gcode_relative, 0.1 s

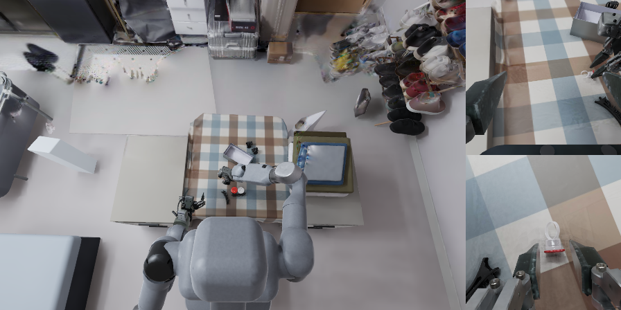R 433 51 30, 9 33 -94, 97 -26 0, 32. L 311 201 230, 82 -15 -55, -17 -99 1, 88. Camera 63 1 1528, 34 0 -94, 3 -100 1

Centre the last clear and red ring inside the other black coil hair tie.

T1 G91 G1 X0.7 Y0.8 Z-3.0 A-0.1 B-0.1 C0.2 S32.1
